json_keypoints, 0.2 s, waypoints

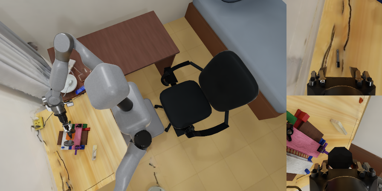R 442 -36 167, 17 78 -60, -34 62 71, 52. L 636 287 36, 6 -23 -97, -98 -22 -1, 59. Camera -7 210 1188, -13 -28 -95, -90 43 0
{"right": {"points": [421.9, -130.3, 238.9, 454.2, -58.5, 141.5, 430.0, -14.1, 192.8]}, "left": {"points": [628.6, 315.5, 152.1, 597.0, 278.8, 35.4, 674.1, 296.1, 35.8]}}

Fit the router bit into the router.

{"right": {"points": [422.0, -130.3, 239.0, 447.3, -45.7, 156.3, 436.9, -26.8, 178.2]}, "left": {"points": [629.1, 315.5, 145.2, 597.5, 279.3, 28.4, 674.0, 297.5, 28.5]}}
